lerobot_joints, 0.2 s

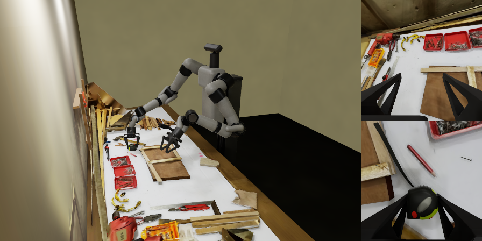R joints -23 28 -33 -80 -17 28 -60, 555 -137 21, 10 39 -92, 96 -27 -1, 58. L joints 23 33 15 -149 33 71 19, 464 290 180, 73 18 -66, 2 -97 -25, 89. Torso joints 665. Base. Camera 865 1536 821, -35 -87 -34, -93 37 0
{"right_j1.pos": -22.9, "right_j2.pos": 28.0, "right_j3.pos": -33.0, "right_j4.pos": -79.8, "right_j5.pos": -17.2, "right_j6.pos": 27.6, "right_j7.pos": -59.8, "right_grip.pos": 64, "left_j1.pos": 23.5, "left_j2.pos": 33.4, "left_j3.pos": 14.9, "left_j4.pos": -149.2, "left_j5.pos": 33.2, "left_j6.pos": 71.1, "left_j7.pos": 19.4, "left_grip.pos": 99, "t1.pos": 665.2, "forward.pos": 0.0, "left.pos": 0.0, "turn_left.pos": 0.0}

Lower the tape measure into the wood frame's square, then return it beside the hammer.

{"right_j1.pos": -22.9, "right_j2.pos": 28.0, "right_j3.pos": -33.0, "right_j4.pos": -79.8, "right_j5.pos": -17.2, "right_j6.pos": 27.6, "right_j7.pos": -59.8, "right_grip.pos": 52, "left_j1.pos": 23.5, "left_j2.pos": 33.4, "left_j3.pos": 14.9, "left_j4.pos": -149.2, "left_j5.pos": 33.2, "left_j6.pos": 71.1, "left_j7.pos": 19.4, "left_grip.pos": 99, "t1.pos": 665.2, "forward.pos": 0.0, "left.pos": 0.0, "turn_left.pos": 0.0}
